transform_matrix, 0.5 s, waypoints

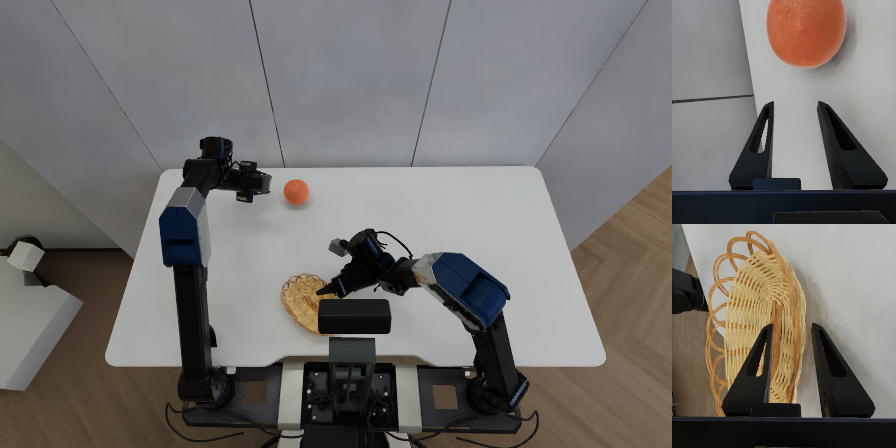R 225 65 37, -8 81 -58, 61 -42 -67, 33. L 519 236 82, 41 -57 -71, -81 13 -58, 38. Camera -118 13 925, 52 2 -86, 2 -100 -2
right matrix: 0.789 0.609 -0.079 0.225 0.406 -0.420 0.812 0.065 0.461 -0.672 -0.579 0.037; gripper: 0.033
left matrix: -0.424 -0.806 0.414 0.519 -0.808 0.130 -0.575 0.236 0.409 -0.578 -0.706 0.082; gripper: 0.038

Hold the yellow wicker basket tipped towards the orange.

right matrix: 0.792 0.604 -0.084 0.217 0.408 -0.423 0.809 0.069 0.454 -0.675 -0.582 0.023; gripper: 0.027
left matrix: -0.421 -0.809 0.410 0.519 -0.809 0.130 -0.573 0.238 0.411 -0.573 -0.710 0.080
